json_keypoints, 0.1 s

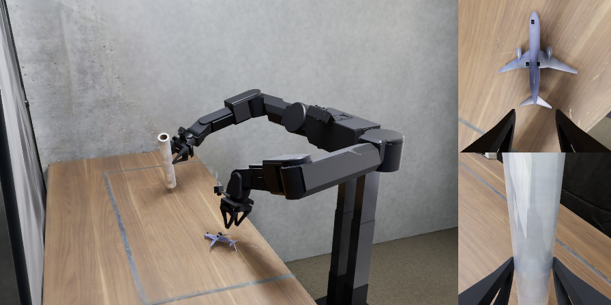R 562 -488 181, 85 35 -39, 48 -83 29, 42. L 516 -37 90, 21 -4 -98, -93 -32 -19, 45. Base. Camera 1170 1184 852, -44 -83 -34, -88 47 0
{"right": {"points": [460.6, -530.6, 227.9, 547.4, -462.4, 171.6, 577.3, -513.8, 189.8]}, "left": {"points": [490.5, -32.0, 207.6, 485.6, -46.9, 84.3, 545.8, -26.1, 96.4]}, "base": [0.0, 0.0, 0.000]}

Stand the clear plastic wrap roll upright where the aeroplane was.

{"right": {"points": [444.5, -541.4, 225.3, 545.0, -490.7, 182.7, 553.9, -507.8, 188.1]}, "left": {"points": [490.6, -31.8, 207.4, 485.6, -46.7, 84.1, 545.8, -25.9, 96.2]}, "base": [0.0, 0.0, -0.002]}
